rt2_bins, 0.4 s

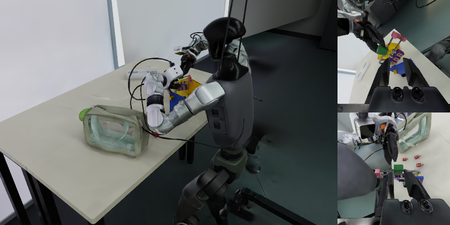R 251 -69 220, -16 87 -47, 90 -6 -42, 20. L 229 -12 205, -8 -91 -41, -78 31 -55, 26. Camera -434 949 760, 51 -69 -52, -80 -60 0

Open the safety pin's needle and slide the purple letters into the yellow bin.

0 128 128 128 128 128 128 231 122 126 136 108 95 114 185
